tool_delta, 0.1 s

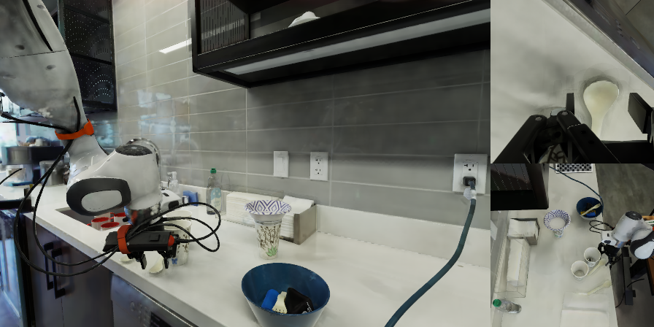R -250 337 631, -3 94 34, -100 -1 -7, 59. Camera 359, 0 9 100, 100 1 0

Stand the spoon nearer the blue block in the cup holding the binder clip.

R500498507500500500499
